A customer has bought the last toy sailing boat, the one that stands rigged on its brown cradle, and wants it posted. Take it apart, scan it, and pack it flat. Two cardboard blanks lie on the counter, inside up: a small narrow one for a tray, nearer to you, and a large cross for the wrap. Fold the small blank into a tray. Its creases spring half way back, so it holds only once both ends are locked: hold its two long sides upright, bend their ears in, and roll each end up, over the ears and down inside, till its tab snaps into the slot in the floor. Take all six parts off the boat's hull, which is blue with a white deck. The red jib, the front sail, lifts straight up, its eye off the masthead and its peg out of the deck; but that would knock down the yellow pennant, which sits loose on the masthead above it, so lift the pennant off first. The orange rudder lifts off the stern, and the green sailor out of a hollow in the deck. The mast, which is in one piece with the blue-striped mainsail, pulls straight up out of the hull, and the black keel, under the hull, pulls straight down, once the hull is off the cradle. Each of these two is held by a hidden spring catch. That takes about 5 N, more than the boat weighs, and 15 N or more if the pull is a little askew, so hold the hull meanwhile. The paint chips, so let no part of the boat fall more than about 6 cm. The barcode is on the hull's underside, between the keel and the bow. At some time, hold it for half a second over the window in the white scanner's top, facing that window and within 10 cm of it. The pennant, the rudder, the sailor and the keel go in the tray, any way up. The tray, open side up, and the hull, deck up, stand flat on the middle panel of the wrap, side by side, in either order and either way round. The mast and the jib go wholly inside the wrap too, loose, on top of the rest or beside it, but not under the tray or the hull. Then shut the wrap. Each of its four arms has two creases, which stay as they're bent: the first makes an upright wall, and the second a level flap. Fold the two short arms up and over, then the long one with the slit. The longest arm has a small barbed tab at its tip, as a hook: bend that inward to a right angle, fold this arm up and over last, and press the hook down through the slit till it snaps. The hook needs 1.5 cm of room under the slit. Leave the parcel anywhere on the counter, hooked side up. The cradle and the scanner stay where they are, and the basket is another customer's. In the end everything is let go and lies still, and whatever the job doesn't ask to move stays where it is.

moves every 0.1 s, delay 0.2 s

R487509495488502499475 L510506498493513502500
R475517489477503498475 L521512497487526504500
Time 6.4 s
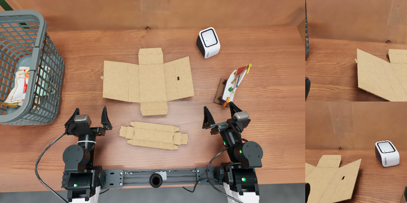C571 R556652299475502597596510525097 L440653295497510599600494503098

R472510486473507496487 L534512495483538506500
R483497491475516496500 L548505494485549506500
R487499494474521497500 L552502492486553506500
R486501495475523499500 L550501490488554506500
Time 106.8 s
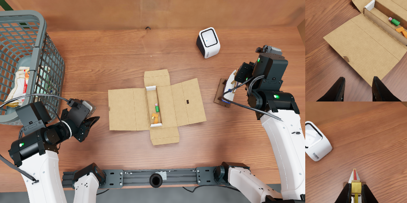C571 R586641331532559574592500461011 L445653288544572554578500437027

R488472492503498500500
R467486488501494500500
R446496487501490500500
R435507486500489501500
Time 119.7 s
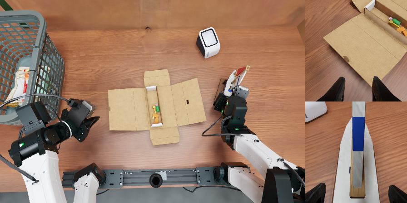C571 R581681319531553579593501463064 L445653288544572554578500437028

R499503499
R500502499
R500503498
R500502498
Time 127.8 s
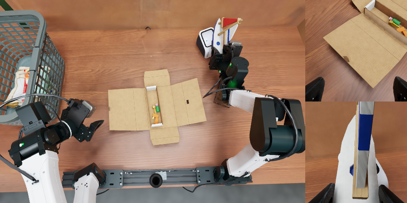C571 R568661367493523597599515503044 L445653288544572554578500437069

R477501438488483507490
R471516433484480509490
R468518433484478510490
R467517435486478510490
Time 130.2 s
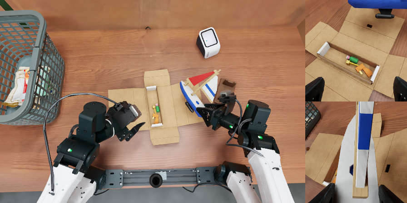C571 R542663298431545556572553546044 L487651288566558548557503418069

L547517505498499499500
L544517508499499499500
L542518510500499500500
L537518514
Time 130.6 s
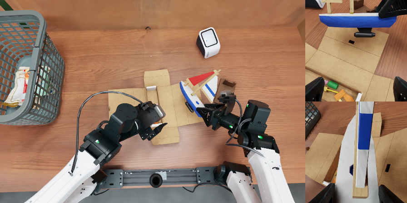C571 R542663298431545556571553546044 L506655289572555542551499414069

L534516517501497500500
L531511522502496499500
L529511523502496499500
L519505517502496500500
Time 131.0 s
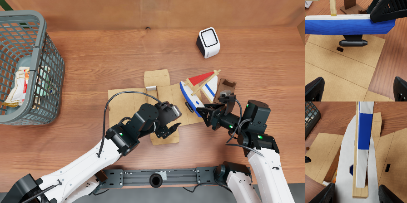C571 R542663298431546556571553546044 L519663291573555540549498413069

L510500511502497500500
L505493507502497499500
L505491507503497499500
L504492507502497499500
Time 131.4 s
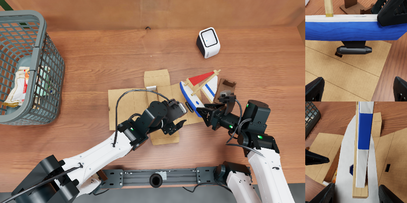C571 R542663298431546556571553546044 L524667295573556540549498413069

L504493506502498499500
L503495505
L501498503
L501499502
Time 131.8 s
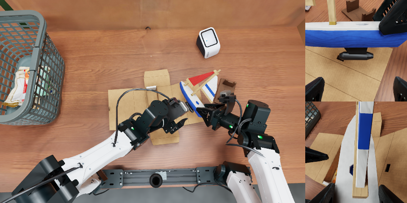C571 R542663298431546556571553546044 L525666296573555542551499414069

hold
hold
hold
hold
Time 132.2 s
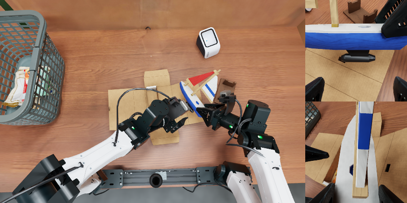C571 R542663298431546556571553546044 L525665297572554543551499414069

L504504502501499500500
L508508504501498500500
L509512505
L508513506
L508509507
L509508507
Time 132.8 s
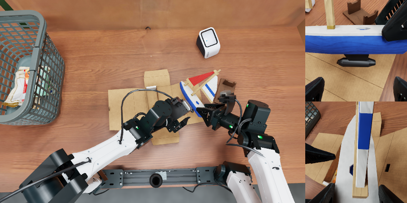C571 R542663298431546556572553545044 L528668298572554544552500415069

L509508506
L509508506
L508509506
L509508506
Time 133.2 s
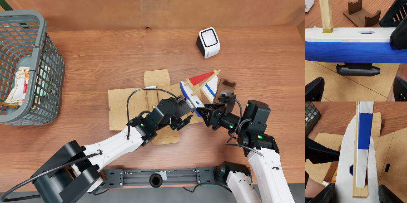C571 R543663298431546556572553545044 L531670300572554544553500415069

L509508506
L509508506
L505506504
L502505502
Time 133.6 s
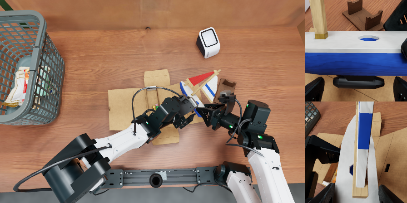C571 R543663298431546556572553545044 L535673302572554544553500415069

L500502500
hold
hold
hold
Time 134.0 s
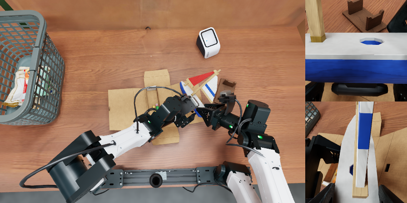C571 R543663298431546556572553545044 L536674303572554544553500415069

hold
L499501500500499500475
L500501500500499500475
L499502500500500501488
L499502500500500501494
L499501500500500501494
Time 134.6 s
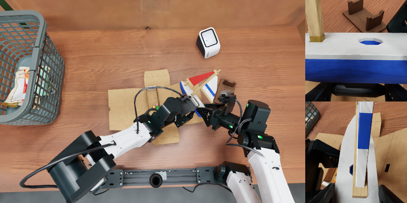C571 R543663298431546556572553545044 L536673303571554545553500415051

L499501500500500500494
L499501500500500500504
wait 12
R500497500501500500490 L498506498499500502500
R501495502502500500490 L496511497498500503500
R501492503503500500490 L494514496498500504500
R501490504504500500490 L492519495497499505500
R502488505505500499490 L490523494496499506500
R502486506506500499490 L488527493495499508500
R502486506506500499490 L488527493495499508500
R502486506506500499490 L489525494495499507500
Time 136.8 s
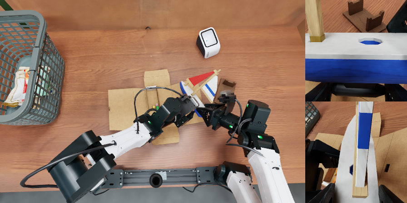C571 R543663298431546556572553545044 L536674303572553545553500415051

R502486505506500500490 L494513497497499504500
R502486505506500500490 L497505498
R501486505505500500490 L497504498
R501487504505500500490 L497504499
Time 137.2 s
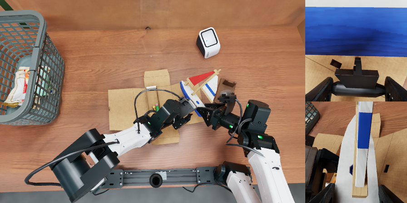C571 R543663299431545557572552546044 L534679302569558543554500416051

R501488504504500500490 L497503499
R501489504504500500490 L498502499
R500492503
R500496502
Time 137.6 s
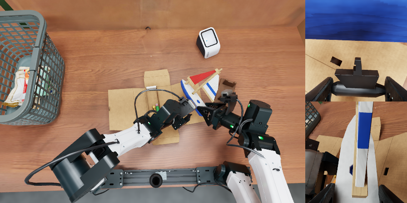C571 R543661299431544558572551547044 L533680301568560543554500416051

hold
hold
hold
hold
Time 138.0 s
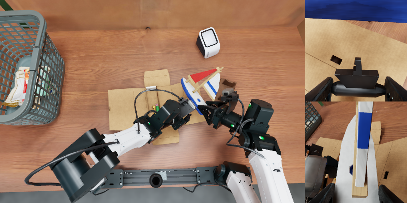C571 R543660300431543559572550548044 L533681301567560543554500416051

L493494495503501497500
L486488491506501493500
L480477487506501493500
L480464486505501494500
L477461491504503497500
L474466494502505501500
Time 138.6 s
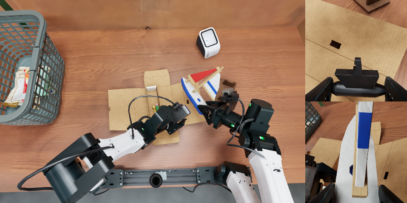C571 R543659300431542559572550548044 L528683297568559544554500416051

L474480507499509509500
L477488517497513514500
R500504498498500500490 L484488530497517517500
R499508497496500500490 L488487536498521517500
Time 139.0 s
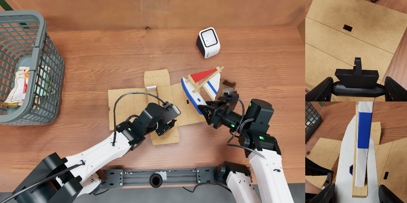C571 R543659300431542559572550548044 L514678295561569539554500416051

R499511495495500500490 L487494536497523519500
R499514494494500500490 L485497537497523520500
R499513494494500500490 L485498539497523520500
R499512494495500500490 L483499542497523520500
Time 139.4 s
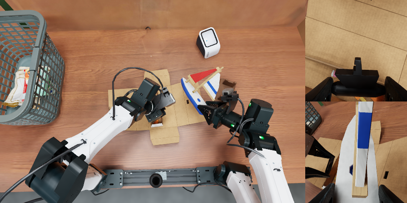C571 R543660300431543559572550548044 L506679303546586523544501410051

R500511495496500500490 L479501544498522521500
R500510495496500499490 L476503545498521522500
R499510495496500500490 L485501534501516515500
R500510495497500499490 L494499524504510507500
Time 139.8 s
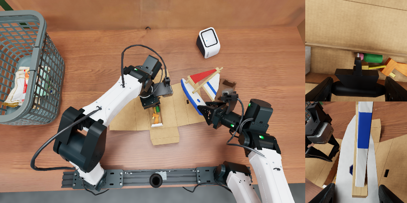C571 R543661299431544558572552547044 L497681314521598501523496403051

R500508497 L499496513505506501500
R500508497 L501495510504504499500
R500508497 L502495508502503499500
R499507497 L502495507502502499500
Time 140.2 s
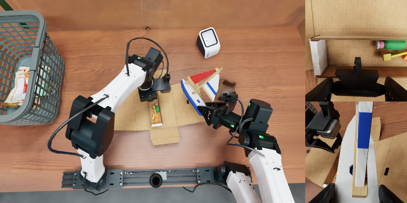C571 R543661299431544557572552546044 L494682319511599499514498401051

R499505497 L502496506
R499503498 L501500503
L500500502
hold
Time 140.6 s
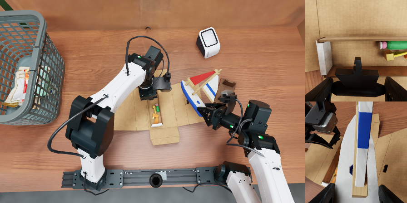C571 R543663299432546557572552545044 L494681320512599501512500401051

hold
hold
hold
hold
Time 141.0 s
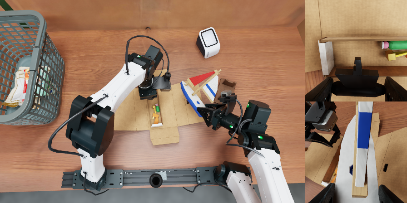C571 R543663298432546557572553545044 L494681321512599501512500401051

hold
L501506499
L502511499500499500500
L501515498
L500519495
L498521493497498501500
L498521493497499501500
L498520493
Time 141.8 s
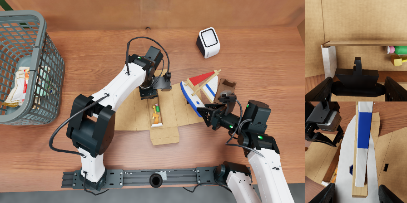C571 R543663298431546556572553545044 L495683322513599503512502401051

L498520493
L498515493
L498512493
L498509493
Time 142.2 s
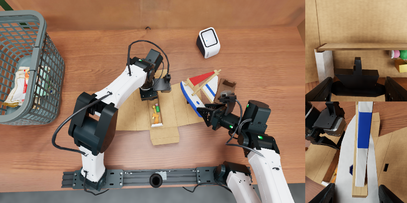C571 R543663298431546556572552545044 L495688322513599503512501401051

L498508493
L498508493
L498507494
L499505495
L500502497
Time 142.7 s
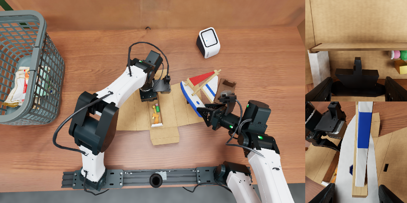C571 R543663298431546557572552545044 L494689321512599502512500401051

L501501498
hold
hold
L500499500500499500514
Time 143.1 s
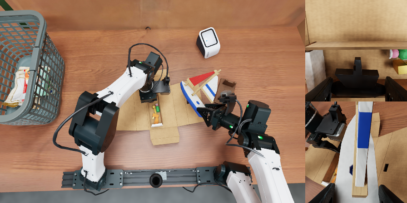C571 R543663298431546557572552545044 L494690321512599501513499401051

L500499500500500500511
L500499500500500500506
hold
hold
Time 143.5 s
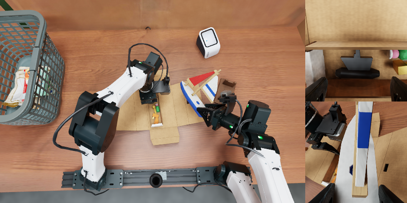C571 R543663298431546557572552545044 L494690321512599501514499401063

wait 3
L505487501
L510474501
L517460503504497494500
L525454504508495488500
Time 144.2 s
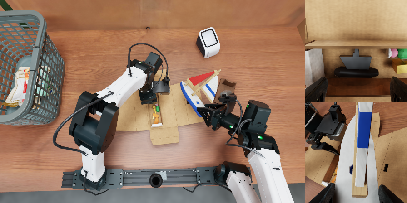C571 R543663298431546557572552545044 L494689320511599499514497401062

L529446497511490478500
L534436494514487469500
L534433486513485464500
L535436480510485463500
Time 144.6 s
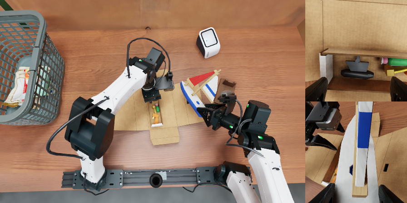C571 R543663298431546557572552545044 L498682321518598505518502402062

L535441476508485463500
L534443475506485463500
L531450478504486466500
L528457482503487469500
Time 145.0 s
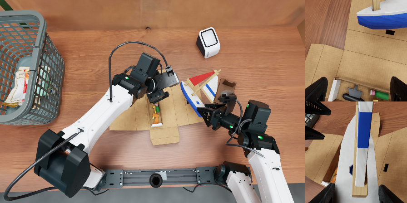C571 R543663298431546557572552545044 L510660319554578533538512408062

L527479492500490479500
L525497500497493487500
L515503504497495494500
L506509503496496499500
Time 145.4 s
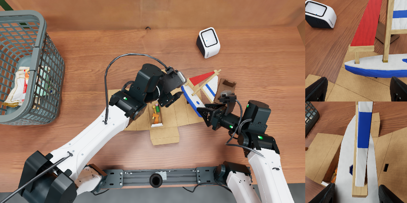C571 R543663298431546557572552545044 L521648316571555544550505414062

L501505501498497500500
hold
hold
hold
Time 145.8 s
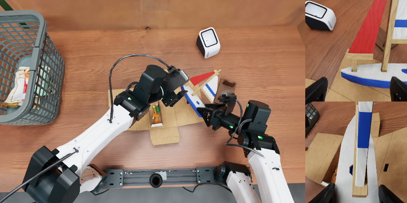C571 R543663298431546557572552545044 L523649317571554545553501415062

hold
hold
hold
hold
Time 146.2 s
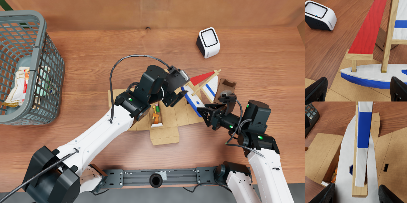C571 R543663298431546557572552545044 L524649316571554545554501416062

hold
L506502503500501501490
L511505505500502501490
L514506508501502501495
L515499511
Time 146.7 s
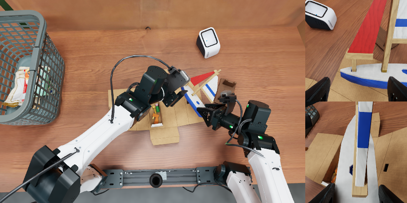C571 R543663298431546557572552545044 L524651316570555545554501416055

L515493513504501499500
L515491513504501499500
L514493512503501499500
L514494512503500499500
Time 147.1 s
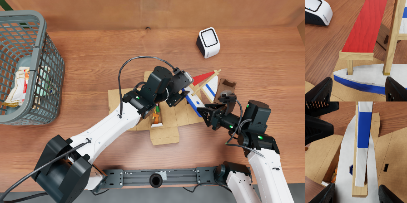C571 R543663298431546557572552545044 L528656318570557543553500415053

L514494513504500498500
L514494513504500498500
L514495512503500498500
L514495512
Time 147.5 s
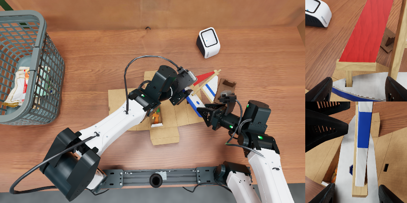C571 R543663298431546557572552545044 L531658320570557543552501415053

L511492510
L508491508
L505490506
L505490506
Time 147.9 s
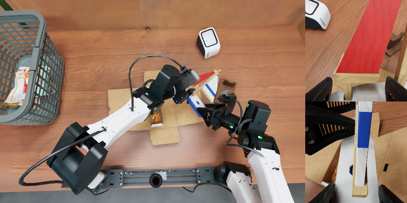C571 R543663298432546557572552545044 L534660322570556544552501415053

L505490506
L505490506
L504491505
L502494503
L501497501
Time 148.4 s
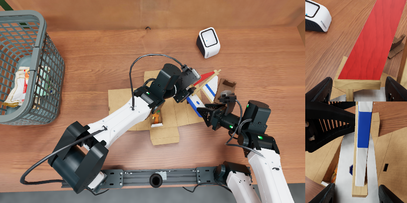C571 R543663298432546557572552545044 L535658323571555544552502415053

hold
hold
L500500500500500501484
L500500500500500501484
